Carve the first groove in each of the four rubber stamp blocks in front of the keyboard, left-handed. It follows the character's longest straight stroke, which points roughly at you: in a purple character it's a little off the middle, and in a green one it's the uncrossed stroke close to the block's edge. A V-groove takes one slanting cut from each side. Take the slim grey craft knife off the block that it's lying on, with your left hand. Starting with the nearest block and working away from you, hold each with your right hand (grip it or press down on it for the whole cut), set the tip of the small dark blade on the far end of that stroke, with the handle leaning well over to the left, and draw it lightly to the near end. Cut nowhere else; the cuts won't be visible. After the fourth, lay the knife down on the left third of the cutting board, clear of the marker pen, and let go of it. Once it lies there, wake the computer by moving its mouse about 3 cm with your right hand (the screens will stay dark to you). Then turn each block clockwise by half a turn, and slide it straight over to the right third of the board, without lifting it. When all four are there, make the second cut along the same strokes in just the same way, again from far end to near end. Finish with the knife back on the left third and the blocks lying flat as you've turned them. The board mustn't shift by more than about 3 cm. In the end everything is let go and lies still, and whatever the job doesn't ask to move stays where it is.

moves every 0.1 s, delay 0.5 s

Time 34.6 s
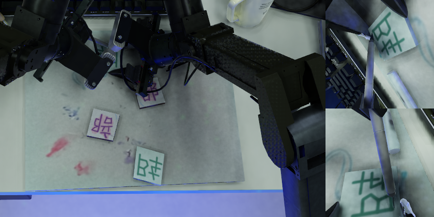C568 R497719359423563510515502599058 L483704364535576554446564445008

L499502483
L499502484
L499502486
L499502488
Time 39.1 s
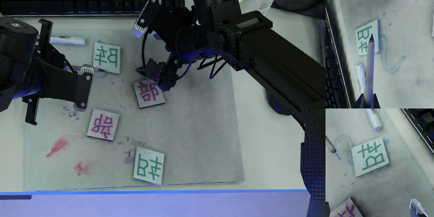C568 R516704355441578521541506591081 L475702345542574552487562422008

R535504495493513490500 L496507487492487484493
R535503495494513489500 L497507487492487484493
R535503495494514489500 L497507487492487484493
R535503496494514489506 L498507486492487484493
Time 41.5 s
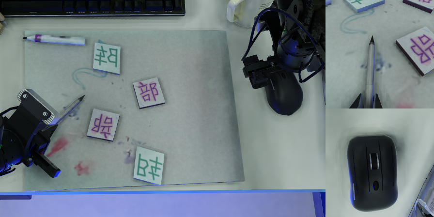C568 R578707347517598504595483527088 L471718325553558561575501434025

R502502499 L484476483
R501502499 L478487476497501501500
L479496475497502501500
L482501477497502501500
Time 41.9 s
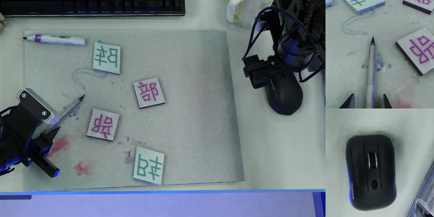C568 R579707347518598504595481526088 L471713325553558562576501435027

L486500482
L491500488
L493501490
L494501490
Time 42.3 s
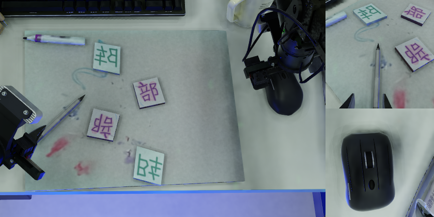C568 R579707347519598503595481526088 L464705319553558563576501435027

L494502490
L495502491
L495501492
L496501492
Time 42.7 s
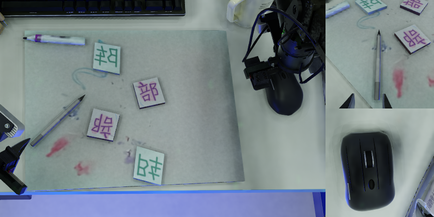C568 R579707346520598503595480526088 L459704315553558562576500435027

L496501492
L497502493
L499502496
L501502497
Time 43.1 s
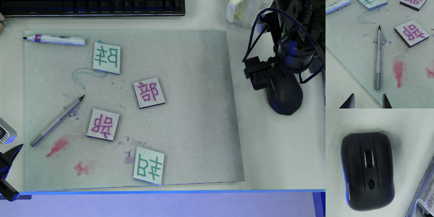C568 R579707347520598503595480526088 L457704312552558562576500435027

L501501498
L501501498
L502501498
L501501499
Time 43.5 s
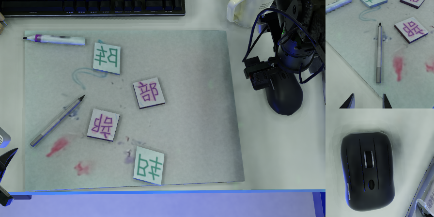C568 R579707347520598503595480526088 L455704310553558562576500435027

hold
hold
hold
hold
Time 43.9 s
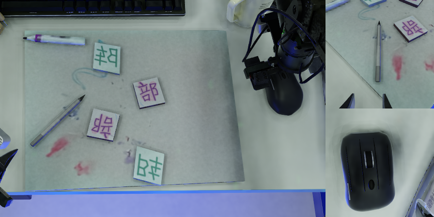C568 R579707347520598503595480526088 L456704310553559561576500435027

R501506502
R503513505500499499500
R503520505500498498500
R502522504501497498500
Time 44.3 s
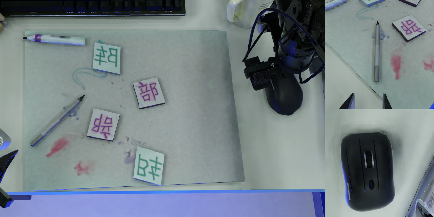C568 R579707347520598503595480526088 L456704310553559561575500434027

R501519502501497498500
R501516502501498498500
R500508502501498499467
R500503502501499499467
R500499502500499500479
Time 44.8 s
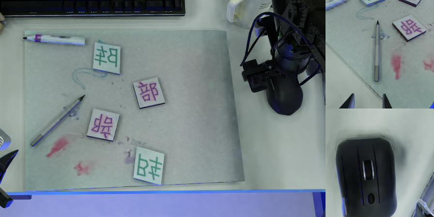C568 R580714347521598503594479527088 L456704310553559561575500434027

R500499501500499500489
R500499501500499500489
R500499501500499500489
R498499492
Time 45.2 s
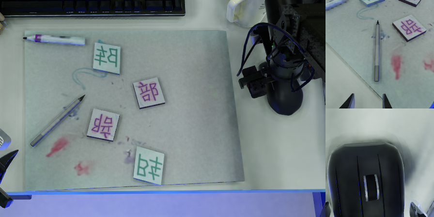C568 R580718348523597504593477528067 L456705310553559561575500434027

R495499484
R493499478
R493499479
R495499488
R497499496
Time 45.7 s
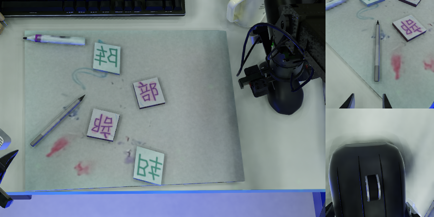C568 R580718347523597504593477529067 L456705310553559561575500434027

R499499500501501501523
R499499500501501501523
R499497500501501501516
R499496500
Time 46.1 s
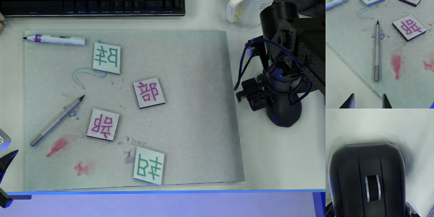C568 R578718340523597504592477530067 L456705310553559561575500434027

R499475500
R499455499
R499464499495477499500
R500486497488454497500
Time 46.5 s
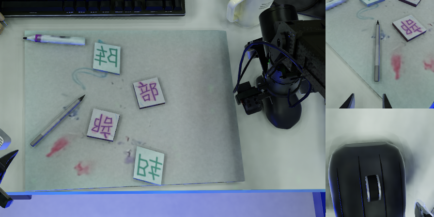C568 R578718340523597504593477530088 L456705310553559561575500434027

R500501495483439495500
R500502498483435495500
R500502499483434495500
R500502498483434495500
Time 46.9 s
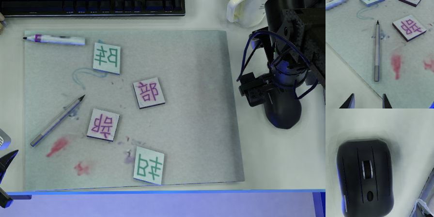C568 R578706342523597507591476535088 L456705310553559561575500434027

R499502498483433495500
R499502499483433495500
R499501499487451497500
R500501499492469498500
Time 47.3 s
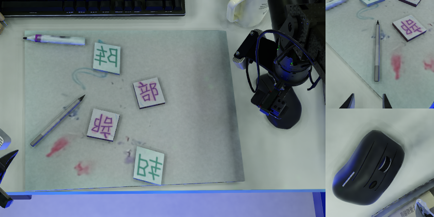C568 R579706341524597505539485591088 L456705310553559561575500434027

R487498492494478501500
R474495485495479503500
R476495486496484503500
R476499485497487502492
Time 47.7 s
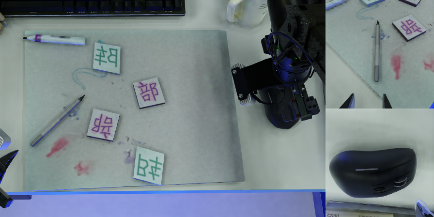C568 R578706342525597506466503594088 L456705310553559561575500434027

R473504483497488502492
R465504480496486503495
R475503486498490502500
R476503486498490502495
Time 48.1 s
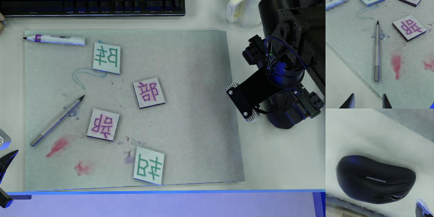C568 R571704339521598507444506582088 L456704310553559561575500434027

R472505484497489502495
R466506481497487503500
R476504485497490503500
R476504486498490502495
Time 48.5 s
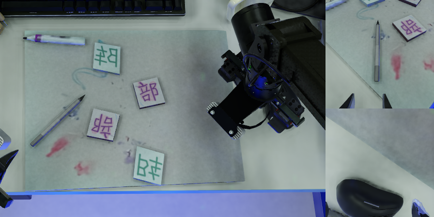C568 R561706333518598506432508573081 L456704310553559561575500434027

R472505484498489502495
R465506480497486503500
R476504486497490502500
R476505486497490502500
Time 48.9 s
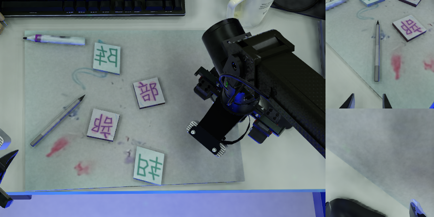C568 R551707327515599506423508563077 L456704310553559561575500434027

R473507483497489502500
R466508479496487503500
R476507484497490502500
R477506486497490502500
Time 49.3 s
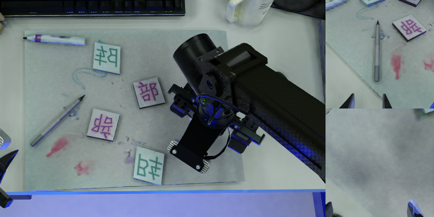C568 R540709322511599506414506551072 L456704310553559561575500434027

R476506486497489502500
R474506484496489502500
R479505487497491502500
R487503492498494501500
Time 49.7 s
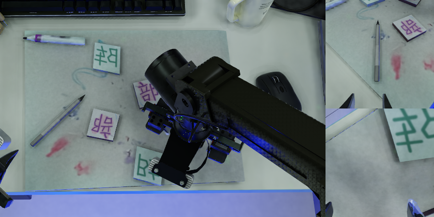C568 R530710316508600505408505539072 L456704310553559561575500434027

R489503493498493501500
R489503494498493501500
R489503493497492501500
R491502494497493501500
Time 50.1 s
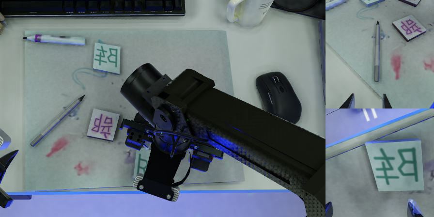C568 R522712311505600504404504528072 L456704310553559561575500434027

R492502494497494501500
R493502494498494501500
R493503493498494501500
R494503495498495501500
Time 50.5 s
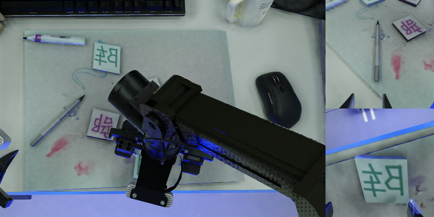C568 R518713309504600503402503520072 L456704310553559561575500434027

R496502496498497500500
R499502497
R499501498
R500501498
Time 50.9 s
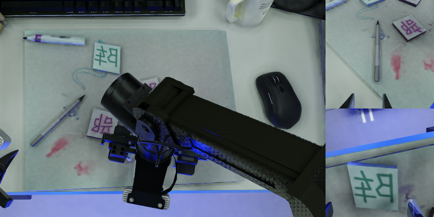C568 R515713308502600502401502514072 L456704310553559561575500434027

R500501498
R500501498
hold
hold
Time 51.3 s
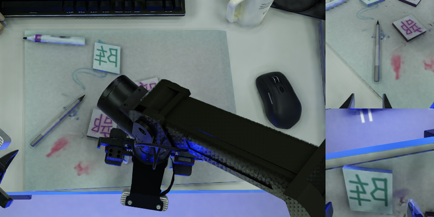C568 R514713307502600502401502512072 L456704310553559561575500434027

hold
hold
R501504500
R501508500
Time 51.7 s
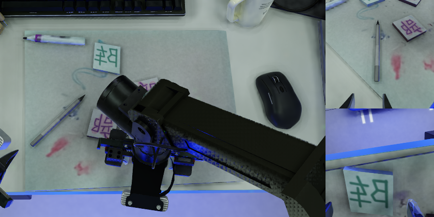C568 R514714307502600501401502511072 L456704310553559561575500434027

R501510501
R501508501500500501500
R501507501
R501508501501500501500
R501509501
R501507501
R501503502
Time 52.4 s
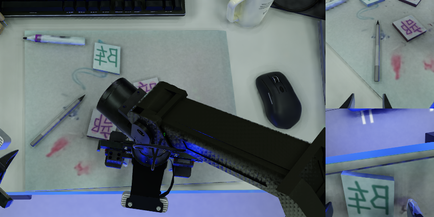C568 R514716307502600500401502511072 L456704310553559561575500434027

R501501502
R501501501
hold
R501501501501500501472
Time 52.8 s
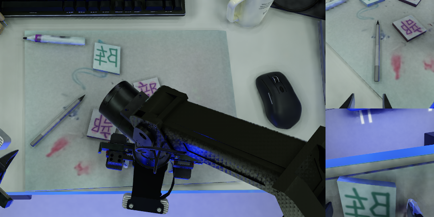C568 R514719307501600501401501511072 L456704310553559561575500434027

R501501501501500500472
R501500501500500500483
R501499501500500500494
R501499500500500500494
R500499500500500500494
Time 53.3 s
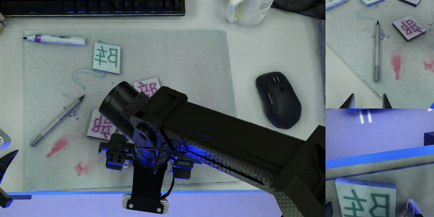C568 R514719307501600501401501510061 L456704310553559561575500434027

R500500500500524500504
R500500500500548500500
R500500500499563501500
R500500500499567501500
R499500500499568501500
R498500500499569501500
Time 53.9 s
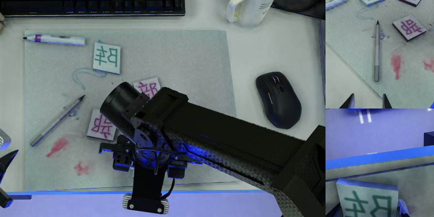C568 R515719307501600501402501517050 L456704310553559561575500434027

R498500500499569501500
R498500500499569501500
R499500500499569501500
R498500500499569501500
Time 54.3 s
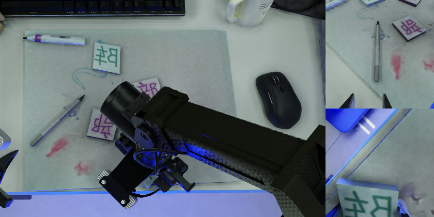C568 R516719307502600500442501582050 L456704310553559561575500434027

R498500500500569501500
R498500500500569501500
R498500501500569501500
R498500501499568502500
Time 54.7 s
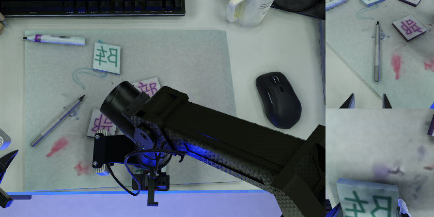C568 R516719306501600499522501598050 L456704310553559561575500434027

R498500501500554502500
R498500501500541501500
R498500501500522501514
R498500501500510501500
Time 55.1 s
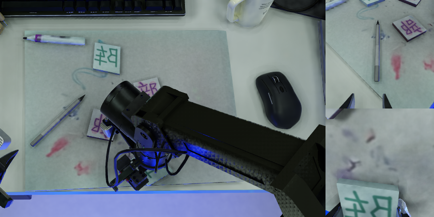C568 R516719305500600499587501550050 L456704310553559561575500434027

R498499501501503501496
R498500501501502500490
R498500501501501500494
R498499501
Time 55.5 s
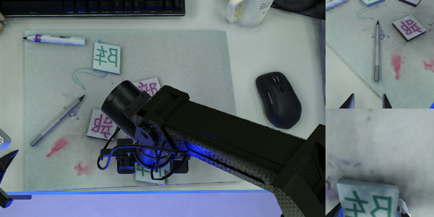C568 R515719305499600499600501499054 L456704310553559561575500434027

hold
hold
hold
hold
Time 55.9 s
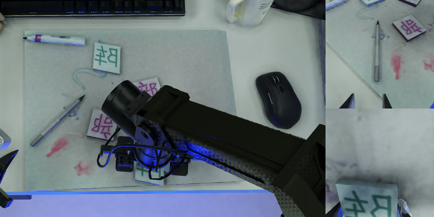C568 R515719305499600499600501496052 L456704310553559561575500434027

hold
R512500502
R524501503
R535501504
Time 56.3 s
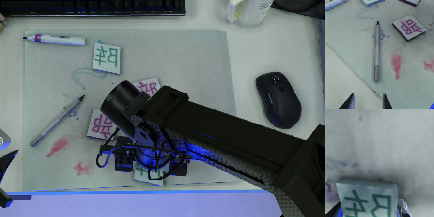C568 R515719305499600499600501496052 L456704310553559561575500434027

R539500504
R529500502
R529500501
R533501501
R529500501
R528500501
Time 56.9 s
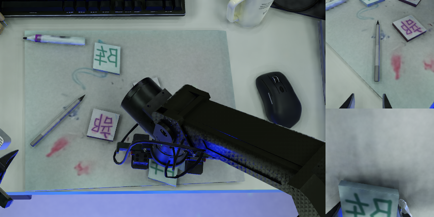C568 R525719307499600500600501494052 L456704310553559561575500434027

R533501500
R526501500
R519501499
R519501499
